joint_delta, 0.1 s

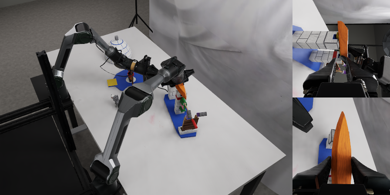R joints 6 127 -114 15 50 -61, 507 -40 169, 41 39 -82, 90 -28 32, 41. L joints -11 122 -60 50 -59 -116, 461 55 167, 60 -79 -12, 7 -9 99, 21. Camera -127 -825 1009, 36 63 -69, 86 -50 0

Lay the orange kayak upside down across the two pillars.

R499501503505499503489 L501496501494507507501
